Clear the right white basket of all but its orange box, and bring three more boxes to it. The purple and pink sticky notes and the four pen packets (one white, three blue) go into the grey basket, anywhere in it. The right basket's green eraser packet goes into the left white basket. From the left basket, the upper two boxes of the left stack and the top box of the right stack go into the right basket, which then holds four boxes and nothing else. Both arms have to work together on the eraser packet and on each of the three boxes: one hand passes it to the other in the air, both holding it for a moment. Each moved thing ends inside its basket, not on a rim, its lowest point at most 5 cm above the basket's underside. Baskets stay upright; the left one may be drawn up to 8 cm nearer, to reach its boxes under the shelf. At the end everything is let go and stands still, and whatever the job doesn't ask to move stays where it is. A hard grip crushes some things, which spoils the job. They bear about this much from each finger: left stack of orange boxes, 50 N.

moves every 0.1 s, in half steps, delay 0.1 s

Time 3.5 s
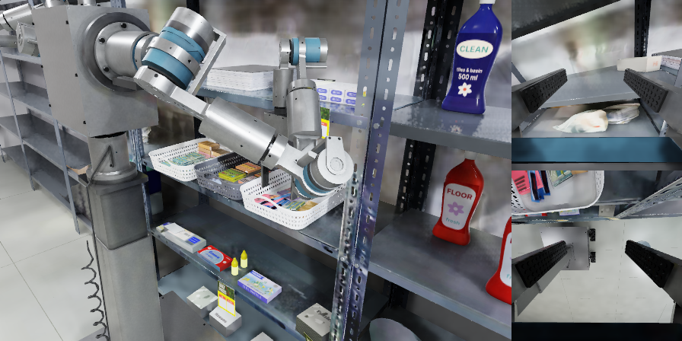C522 R516605456500600501570500428093e528571405 L297519671558508581578524442093e307478621

L469530528498488525500e530552531
L466530527501488528500e530558531
L464530524502488530500e528564530
L464528522501490532500e526570526
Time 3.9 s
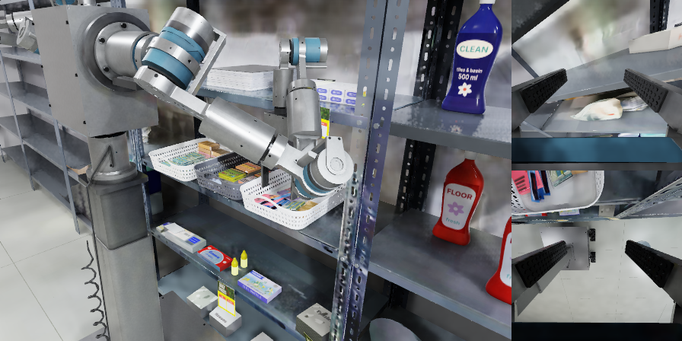C522 R516605456500600501570500428093e528571405 L290525677548518586577539449093e314489628

L463526520501492534500e523576523
L464524517502494536500e517582519
L467522514502496536500e514586513
L472520512501498539500e508588509
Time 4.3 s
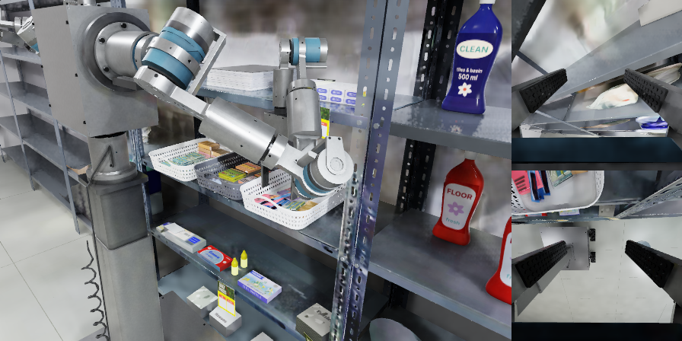C522 R516605456500600501570500428093e528571405 L283530681538527589567558454093e318505632

L475518508502500540500e504590505
L481516506502502540500e497592497
L488514503502506540500e490594491
L496514500501510543500e482592484
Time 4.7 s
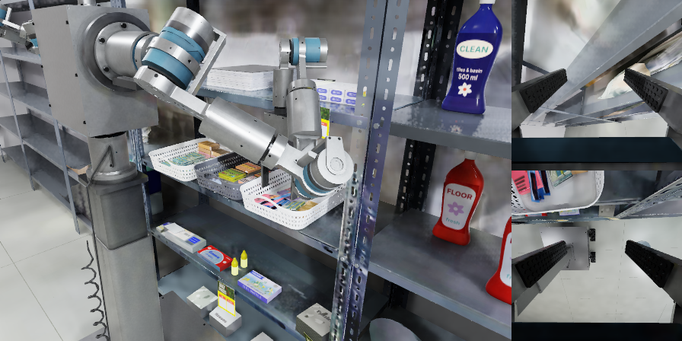C522 R516605456500600501570500428093e528571405 L278534683529535589547576455093e318524632

L501516497501514543500e475590478
L508518494498516542500e469586472
L516522491497518540500e464582465
L522526486495522539500e457576460
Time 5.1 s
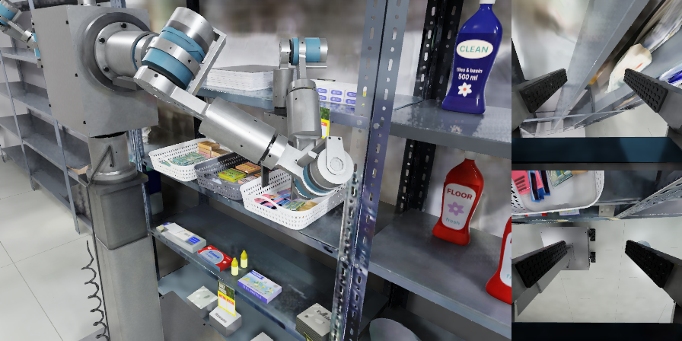C522 R516605456500600501570500428093e528571405 L280537682527543586518586452093e313542627

L527530482492524538500e451568456
L531536476490526539500e449562450
L535542470490528537500e445556447
L536548463486530534500e442546444
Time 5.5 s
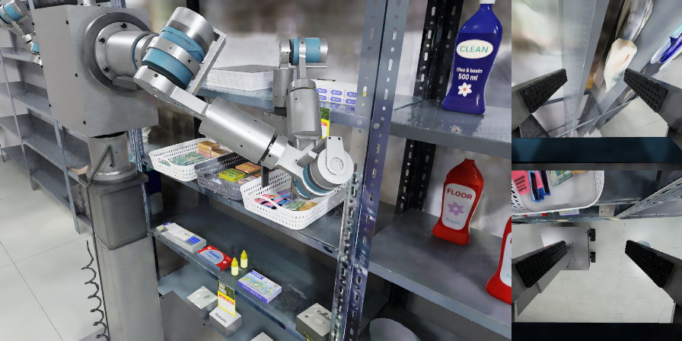C522 R516605456500600501570500428093e528571405 L286544678528555579484583447093e303556618

L538552456484530533500e441538442
L537556450483530531500e441530442
L535560444479530528500e440522441
L532562437479530526500e438512441
